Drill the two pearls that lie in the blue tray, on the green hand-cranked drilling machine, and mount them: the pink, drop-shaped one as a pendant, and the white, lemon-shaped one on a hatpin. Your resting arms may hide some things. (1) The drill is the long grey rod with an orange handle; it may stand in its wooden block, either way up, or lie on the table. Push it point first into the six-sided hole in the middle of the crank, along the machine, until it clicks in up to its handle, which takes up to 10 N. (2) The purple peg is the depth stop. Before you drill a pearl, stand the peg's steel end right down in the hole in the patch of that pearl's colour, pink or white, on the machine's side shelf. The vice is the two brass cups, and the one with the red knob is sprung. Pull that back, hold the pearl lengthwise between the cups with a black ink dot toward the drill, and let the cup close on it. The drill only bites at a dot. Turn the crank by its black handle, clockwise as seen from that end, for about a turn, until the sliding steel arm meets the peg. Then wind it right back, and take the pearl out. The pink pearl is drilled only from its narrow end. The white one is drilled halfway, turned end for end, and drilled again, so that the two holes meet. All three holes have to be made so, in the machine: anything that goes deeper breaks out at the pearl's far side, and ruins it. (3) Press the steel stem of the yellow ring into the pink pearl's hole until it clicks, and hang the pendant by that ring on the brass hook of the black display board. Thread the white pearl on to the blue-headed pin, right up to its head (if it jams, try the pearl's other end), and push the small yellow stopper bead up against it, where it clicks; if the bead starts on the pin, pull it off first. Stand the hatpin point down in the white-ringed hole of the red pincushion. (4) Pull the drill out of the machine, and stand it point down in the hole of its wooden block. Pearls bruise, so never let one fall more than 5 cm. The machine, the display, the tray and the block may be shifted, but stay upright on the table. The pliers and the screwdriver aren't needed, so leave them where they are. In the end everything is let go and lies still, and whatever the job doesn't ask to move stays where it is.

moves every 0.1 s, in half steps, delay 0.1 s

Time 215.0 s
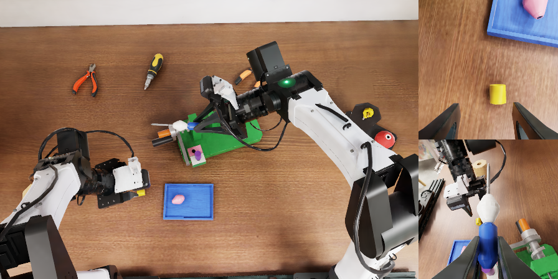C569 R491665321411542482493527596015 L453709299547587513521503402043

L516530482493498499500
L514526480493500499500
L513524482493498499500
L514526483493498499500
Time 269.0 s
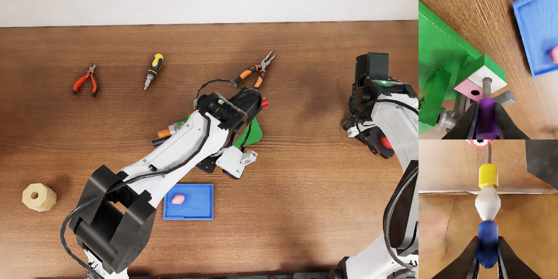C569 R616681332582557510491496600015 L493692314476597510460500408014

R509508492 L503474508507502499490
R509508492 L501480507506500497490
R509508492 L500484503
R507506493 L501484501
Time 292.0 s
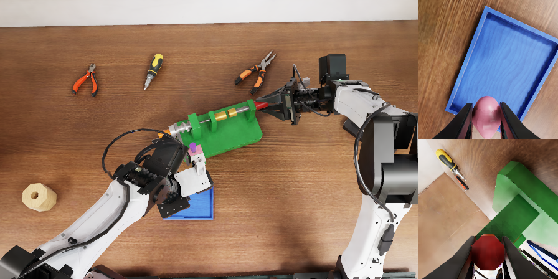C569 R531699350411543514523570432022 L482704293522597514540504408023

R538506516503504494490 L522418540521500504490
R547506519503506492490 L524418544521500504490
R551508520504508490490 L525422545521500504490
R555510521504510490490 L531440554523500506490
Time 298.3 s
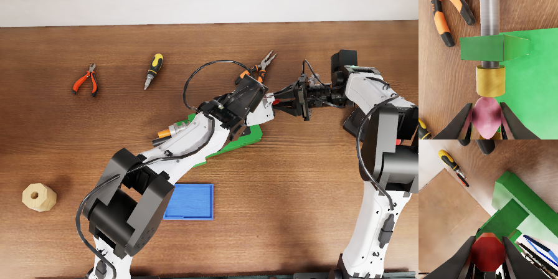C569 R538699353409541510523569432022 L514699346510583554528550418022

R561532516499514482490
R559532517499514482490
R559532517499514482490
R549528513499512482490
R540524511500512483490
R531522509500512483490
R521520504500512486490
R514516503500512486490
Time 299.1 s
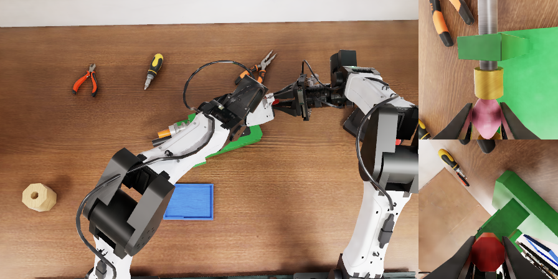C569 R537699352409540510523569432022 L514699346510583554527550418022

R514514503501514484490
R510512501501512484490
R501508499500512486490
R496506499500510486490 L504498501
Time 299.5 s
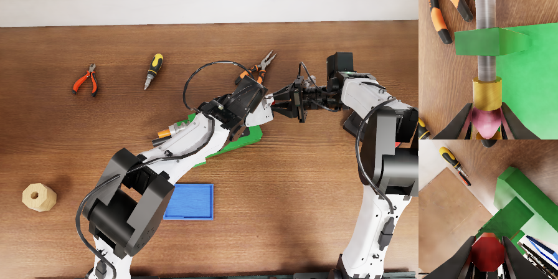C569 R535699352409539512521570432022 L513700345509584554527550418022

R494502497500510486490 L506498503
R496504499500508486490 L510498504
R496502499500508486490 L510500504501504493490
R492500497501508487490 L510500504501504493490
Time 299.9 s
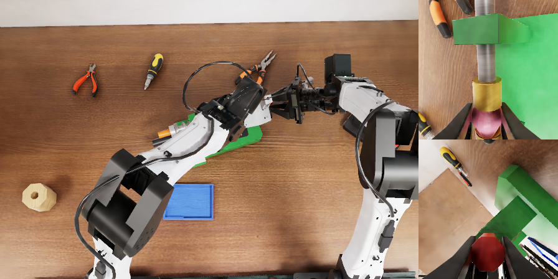C569 R533699351409539513520571432023 L512700345507584554527550418022

R487498496500506489490 L507500501501504493490
R489498497500506489490 L507502504501502493490
R492498497500506489490 L503502503501502493490
R492498497500506489490 L497504500501502493490
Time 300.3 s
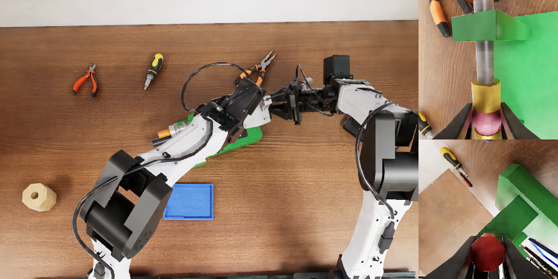C569 R533699351409539514520571432023 L512699344507584554527551418022

R492498497500504489490 L497504500500502494490
R493498499500504489490 L499504501
R493498499500504489490 L499504501
R493498499500504489490 L499504501
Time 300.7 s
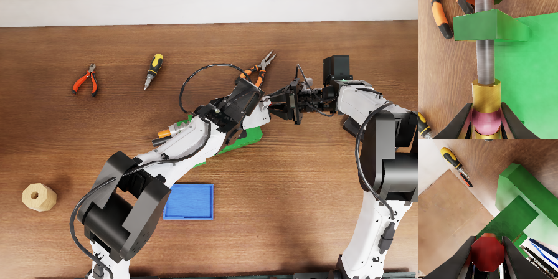C569 R532699351409539514520571432023 L512699344509583555527551419022

R493498499500504489490 L499504501
R493498499500504489490 L499504501
R493498499500504489490 L499504501
R493498499500504489490 L499504501
R493498499500504489490 L499504501
R493498499500504489516 L499502501
R493498499500504489516 L500500500500500500490
R494498497500504489511
R504496499501506490500
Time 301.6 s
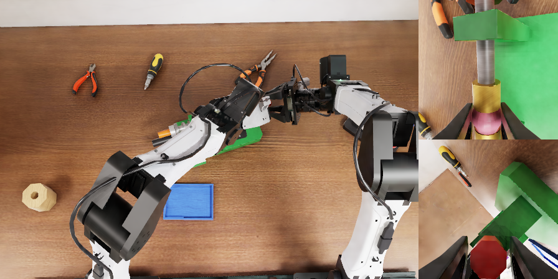C569 R530699351409540513521571432037 L512699344509583555527551419022

R510494499500506492500 L500500500500500500516
R507492499500504494500 L500500500500500500516
R504492499 L500500500500500500511
R504498496
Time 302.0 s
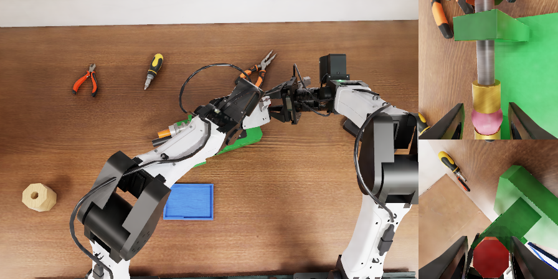C569 R531699351411543516522570432037 L512699344509583555527551419037

R501500496
hold
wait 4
L487462479496502493500
L475424457494504486500
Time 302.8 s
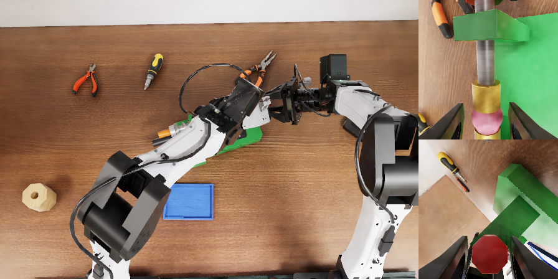C569 R531699351411544516522570432037 L511700344509583555527551418037

L452408457493504479500
L444402466496506470500
L439420476496508467500
L458452477494508477500
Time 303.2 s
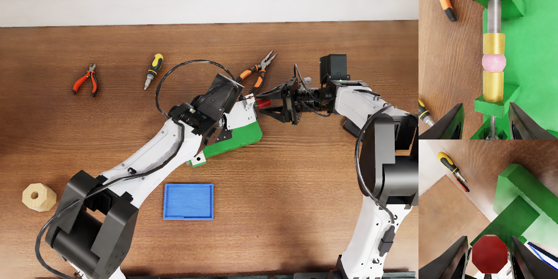C569 R531699351411544516522569432037 L502690339516585551532544416037

L461464474492512477500
L452470472493512476500
L432468469492512472500
L455464477497512477500
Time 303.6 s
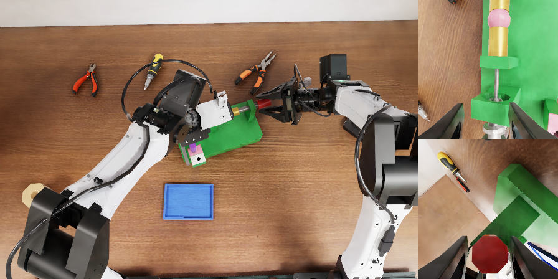C569 R531699351411544516522570432037 L491689336525586545535535413037

L462466476499514476500
L456472470494514475500
L436474467493514473500
L458470477499514476500
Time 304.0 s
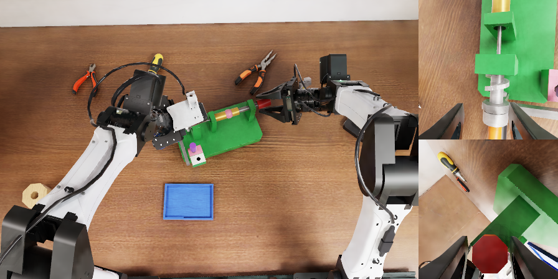C569 R531699351411544516522570432037 L479688333534585539537526411037

L465478476500516475500
L461488472499516473500
L442496470497514472500
L465490479502514476500
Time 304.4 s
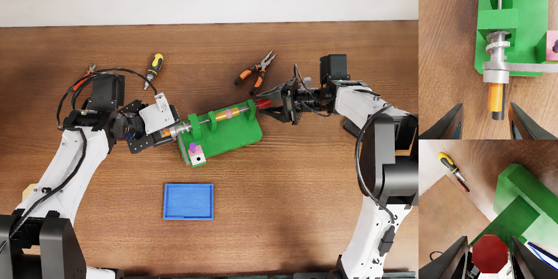C569 R531699351411544516522570432037 L468689329544583534539517409037

L479508482502516476500
L482532482497516475500
L475550480492514475500
L480540483494512477500
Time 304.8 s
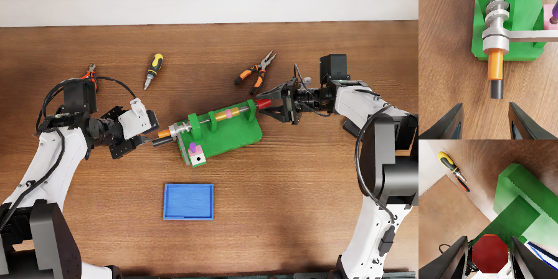C569 R531699351411544516522570432037 L460693327554578531537511408037

L497528489499512479500
L506522492501510482500
L509522494500510483500
L507518499501508484500
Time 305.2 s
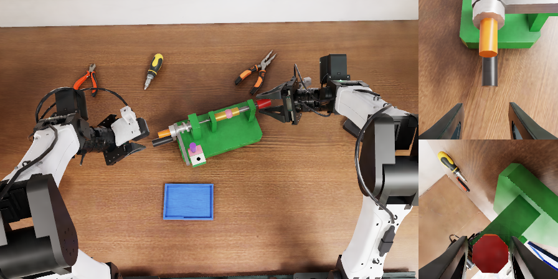C569 R531699351411544515522570432037 L457700325561575526535504406037

L506512503501506487500
L506506503503504489500
L504504504504504490500
L503504506504502490500
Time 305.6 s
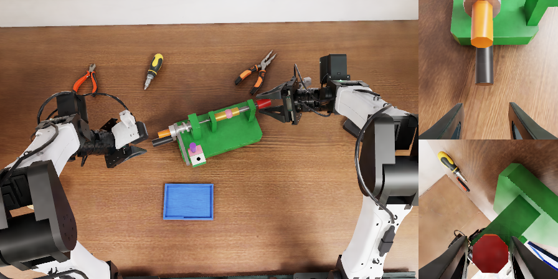C569 R531699351411544515522570432037 L457705325565572523533500406037

L503508503501502490500
L504504501501502490500
L506498503501502493500
L506492503503502494500
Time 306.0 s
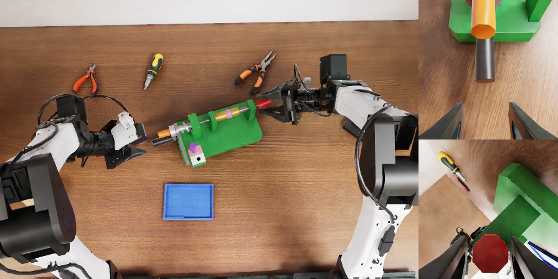C569 R531699351411544515522570432037 L457707325567571522533499406037

L504490504504502496500
L504490504504502496500
L504490504504502496500
L504492504
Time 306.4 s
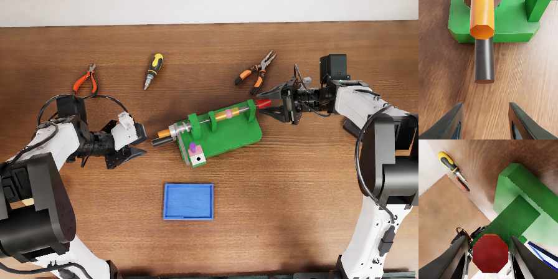C569 R531699351411544515522570432037 L457707325567570522532499405037

L503492503
L501494504
L500496503
L500496503
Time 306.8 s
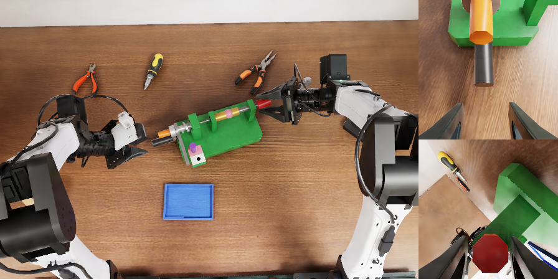C569 R531699351411544515522570432037 L458706325569569522532499405037

L500496503
L499496504
L500496503
L500496503
L499496504
L499496504
L499496504
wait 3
L513506504
L527512507
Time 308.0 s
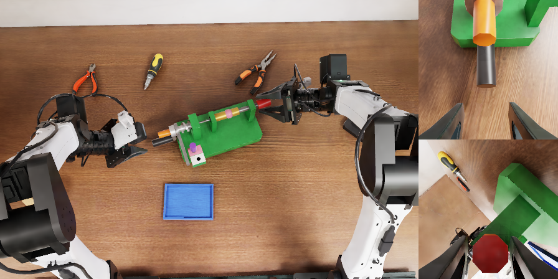C569 R531699351411544515522570432037 L458706325569569523532500405037

L524512507
L533518496493498499500
L528522494492496500500
L531526489489498500500
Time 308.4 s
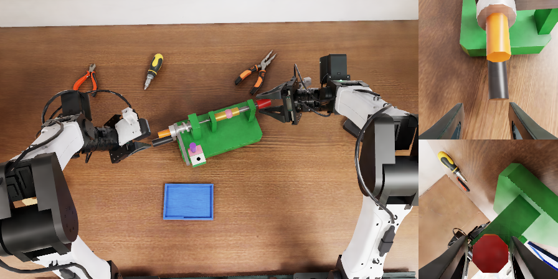C569 R531699351411544515522570432037 L460705329568568526532505405037

L528528486487498499500
L521528485489498500500
L520532483487498499500
L521534485486498500500
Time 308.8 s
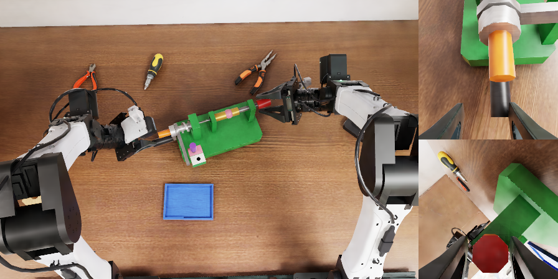C569 R531699351411544515522570432037 L463706330568568527532505405037

L520534483487498501500
L520532483489498500500
L516532482489498500500
L513530482487498501500
